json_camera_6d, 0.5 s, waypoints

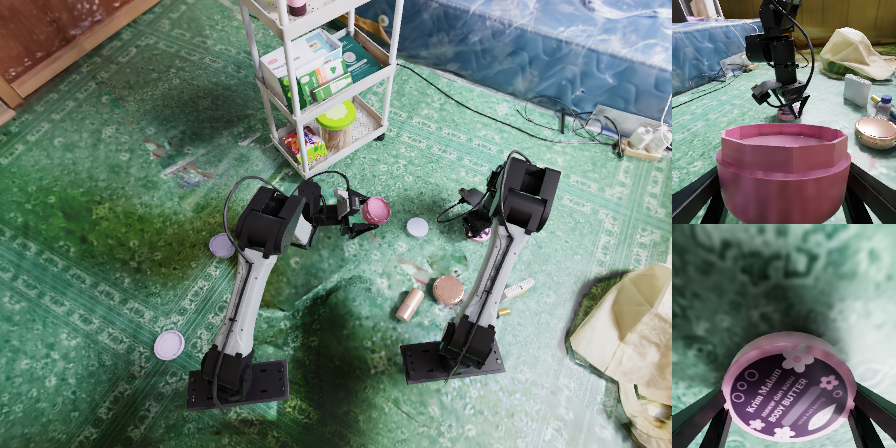R 432 14 1177, 1 48 88, 86 -46 24, 77. L 97 -29 1044, 99 -5 12, 9 92 -38, 73. Camera 1070, -2 -47 -88
{"right": {"position": [0.432, 0.014, 1.177], "rotation": [-0.513, -0.749, 0.419, 0.858, -0.455, 0.237], "gripper": 0.077}, "left": {"position": [0.097, -0.029, 1.044], "rotation": [0.089, -0.388, -0.917, 0.090, 0.920, -0.381], "gripper": 0.073}}

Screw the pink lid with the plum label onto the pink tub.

{"right": {"position": [0.432, 0.001, 1.154], "rotation": [-0.513, -0.751, 0.416, 0.858, -0.458, 0.233], "gripper": 0.036}, "left": {"position": [0.097, -0.029, 1.044], "rotation": [0.089, -0.388, -0.917, 0.090, 0.920, -0.381], "gripper": 0.032}}
